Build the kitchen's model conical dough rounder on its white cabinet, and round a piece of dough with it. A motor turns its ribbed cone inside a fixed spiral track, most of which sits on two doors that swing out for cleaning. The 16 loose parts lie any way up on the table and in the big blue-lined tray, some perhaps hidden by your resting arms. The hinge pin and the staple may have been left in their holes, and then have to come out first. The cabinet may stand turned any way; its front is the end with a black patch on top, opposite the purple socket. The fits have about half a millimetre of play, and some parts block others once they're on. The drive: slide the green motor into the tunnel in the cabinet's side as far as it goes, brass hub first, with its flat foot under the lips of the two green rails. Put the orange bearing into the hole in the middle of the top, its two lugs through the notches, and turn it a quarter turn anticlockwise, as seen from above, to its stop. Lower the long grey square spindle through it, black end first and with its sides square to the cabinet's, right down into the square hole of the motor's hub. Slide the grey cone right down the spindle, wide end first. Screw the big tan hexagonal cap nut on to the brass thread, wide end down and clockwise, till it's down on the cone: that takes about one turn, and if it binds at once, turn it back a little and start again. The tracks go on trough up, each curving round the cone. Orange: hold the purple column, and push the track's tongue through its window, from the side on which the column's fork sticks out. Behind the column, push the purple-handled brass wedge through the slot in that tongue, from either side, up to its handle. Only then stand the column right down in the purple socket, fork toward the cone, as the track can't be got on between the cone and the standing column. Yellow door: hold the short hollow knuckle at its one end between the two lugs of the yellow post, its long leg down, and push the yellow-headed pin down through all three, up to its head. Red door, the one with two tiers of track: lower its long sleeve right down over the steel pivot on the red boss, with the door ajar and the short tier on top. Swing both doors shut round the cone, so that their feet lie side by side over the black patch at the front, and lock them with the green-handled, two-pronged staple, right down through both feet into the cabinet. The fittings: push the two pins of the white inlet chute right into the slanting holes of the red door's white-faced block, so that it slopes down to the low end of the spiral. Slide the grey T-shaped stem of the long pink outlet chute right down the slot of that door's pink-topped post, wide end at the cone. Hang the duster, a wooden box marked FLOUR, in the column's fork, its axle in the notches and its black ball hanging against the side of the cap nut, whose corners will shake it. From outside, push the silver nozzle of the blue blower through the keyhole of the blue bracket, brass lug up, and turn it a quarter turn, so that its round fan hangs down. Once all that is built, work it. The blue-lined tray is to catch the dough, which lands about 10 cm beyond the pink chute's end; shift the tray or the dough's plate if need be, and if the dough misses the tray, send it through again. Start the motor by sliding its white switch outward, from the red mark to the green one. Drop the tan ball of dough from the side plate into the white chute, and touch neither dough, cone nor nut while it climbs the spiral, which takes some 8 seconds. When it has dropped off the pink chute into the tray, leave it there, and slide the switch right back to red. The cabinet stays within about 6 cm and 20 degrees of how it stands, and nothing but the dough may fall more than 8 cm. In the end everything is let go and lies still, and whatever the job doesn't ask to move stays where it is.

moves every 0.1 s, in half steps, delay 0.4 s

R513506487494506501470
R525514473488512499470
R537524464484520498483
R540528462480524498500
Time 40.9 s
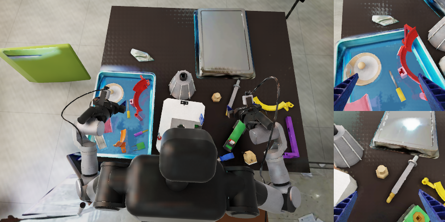C570 R588783362480561577597500525103e613752248 L429783369524558578596499471104e415768257

R535536466479528496500
R532540477481530494500
R516552482483528494500
R513558489487528493500
R503564490489526495500
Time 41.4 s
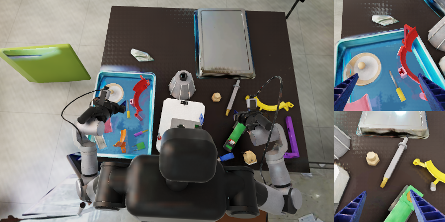C570 R596789355494571570600501507074e613752247 L429783369524558578596499471104e415768257

R501566492491524495500
R497564490492524499500
R497558490492522503500
R497540494494514503500
R501528490490518505500
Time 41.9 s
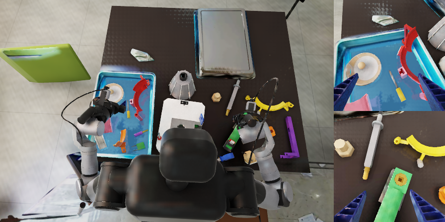C570 R602803351517579559598494480074e608758252 L429783369524558578596499471104e415768257

R503524486487522509500
R499514492493514507500
R503506492489514511500
R503504486482520518500
R505502489482520516500
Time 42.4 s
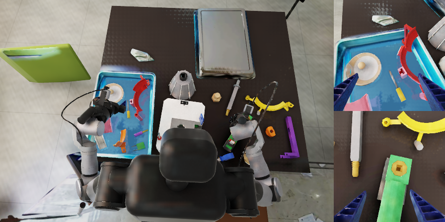C570 R602815348525584549592494462074e601763256 L429783369524558578596499471104e415768257

R501506492483514514500
R501508494487510511500e515484527
R501508494489508509500e520480520
R503510494491506507500
R500510496491506507500
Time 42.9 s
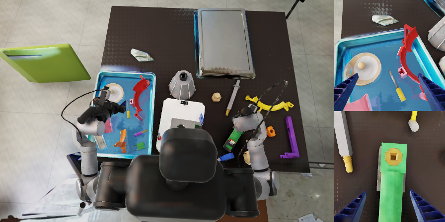C570 R603817344521592532586499449074e600763263 L429783369524558578596499471104e415768257

R502508496492504505500
Re515488505
Re514488501
hold
hold
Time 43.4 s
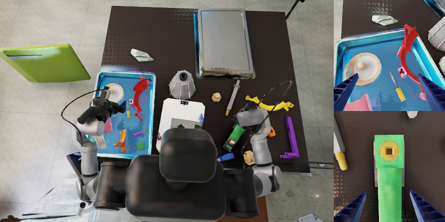C570 R603819343515596522583500444074e602761268 L429783369524558578596499471104e415768257

hold
R500508502
R502518502
R504528502
R506534499500500498500e508496495
R506532497e510494497
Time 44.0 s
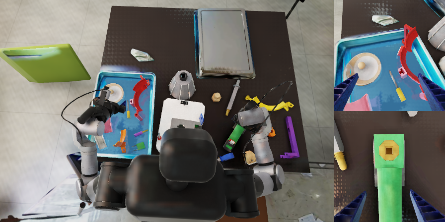C570 R603820343514597522583500444074e604759269 L429783369524558578596499471104e415768257

R506526497
R504522500
R502518502
R500514502
R500512502
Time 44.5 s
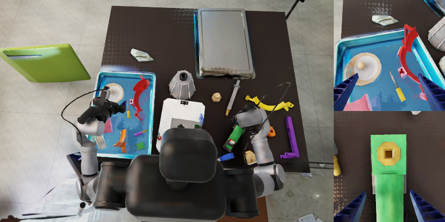C570 R604826344515596522583500444074e605759268 L429783369524558578596499471104e415768257

R500512502
R500512504
R500512502
R500506500500498500460
R500502500500498500460
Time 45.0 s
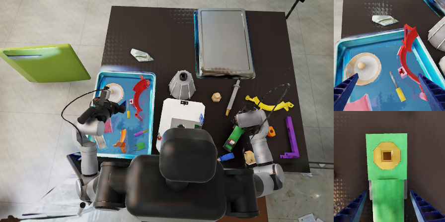C570 R605830344515596522582500443074e604759269 L429783369524558578596499471104e415768257

R500502498500500500460
R498502498500500500460
R498502498500500500460
R500502498500500500460
hold
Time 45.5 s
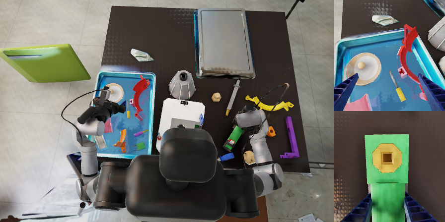C570 R605832345515596522583500444048e603760269 L429783369524558578596499471104e415768257

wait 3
R500488498
R500476498
R502454504
R503442508
R516434514500490504490
R528432517499480506490
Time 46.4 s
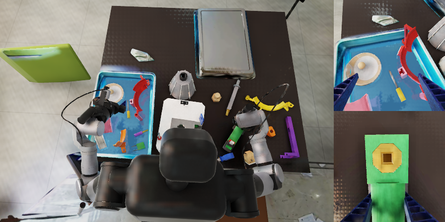C570 R605831344515597521583499444048e604759269 L429783369524558578596499471104e415768257

R536430518499476506490e548444515
R528432515499472508490e548438515
R524436514501468506490
R513440513501466508490
R501450514503464506490
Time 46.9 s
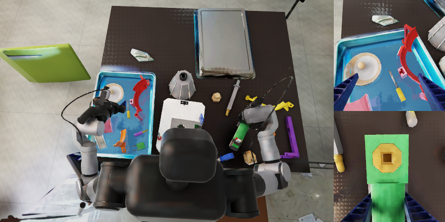C570 R608817345509597520588502453048e609753271 L429783369524558578596499471104e415768257

R493458515504464502490e523458508
R479470512506464499490e521462504
R475476513508462497490
R463482508508462497490
R463484508509464493490
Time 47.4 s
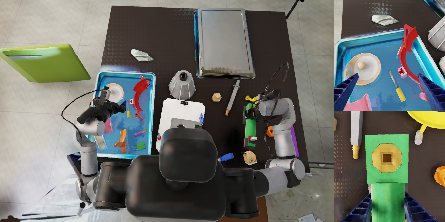C570 R610803347495598520598508484048e617742273 L429783369524558578596499471104e415768257

R456490503511462491490
R456494499511462489490e509484493
R453496491509464489490e509484493
R452500485507464487490
R452506479505462487490
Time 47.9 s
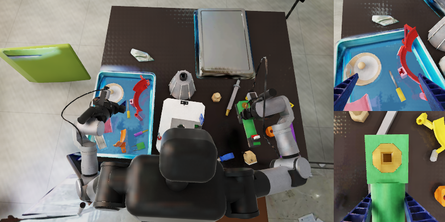C570 R602799349491597524598504518048e620738273 L429783369524558578596499471104e415768257

R453508477505462487490
R457514470503462488490
R457518468501462490490
R459526468499462492490
R459532468497460494490
